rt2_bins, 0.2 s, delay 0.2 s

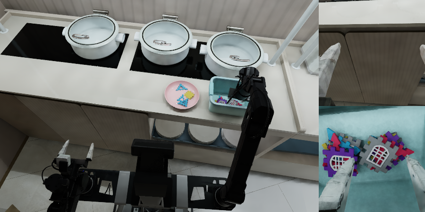R 462 -396 69, 32 -7 -94, -20 -98 0, 66. L 134 330 112, 100 -1 -6, -1 -100 -6, 99. Camera -120 -27 894, 52 3 -85, 8 -100 1

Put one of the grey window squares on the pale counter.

0 127 127 125 131 134 100 104 128 128 128 128 128 128 0
